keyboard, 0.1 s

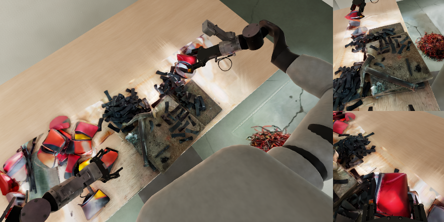R 105 696 471, -83 56 0, 6 8 100, 56. L -188 675 46, 53 67 53, 58 17 -79, 70. Camera 834, 0 95 32, 100 0 0

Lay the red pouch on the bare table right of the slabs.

R> d20 f3 w17 k2 e5 x41 L> a16 f5 s23 i1
